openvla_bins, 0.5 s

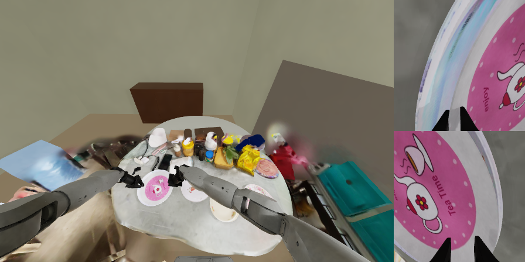R -190 389 796, -54 64 55, 84 41 35, 19. L -406 407 819, 55 64 54, 84 -42 -35, 8. Base. Camera 880, 0 -77 -64

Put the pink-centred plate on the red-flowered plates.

130 129 131 127 130 128 56 119 124 127 129 128 128 0 128 128 128
